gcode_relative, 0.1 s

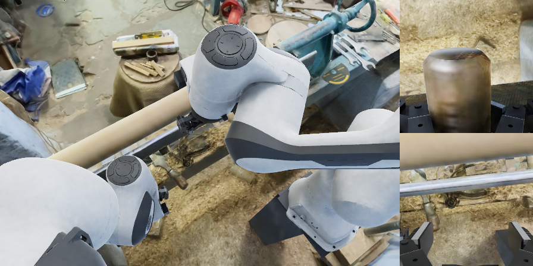R 290 -99 279, 20 -2 -98, -11 -99 0, 71. L 258 115 16, 0 0 -100, 13 99 0, 0. Camera 30 78 865, 37 -23 -90, -54 -84 -1

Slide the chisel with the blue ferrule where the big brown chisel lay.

T1 G91 G1 X-0.3 Y3.4 Z-0.9
T2 G91 G1 X0.2 Y0.5 Z5.8 A0.2 B0.0 C0.0 S0.0
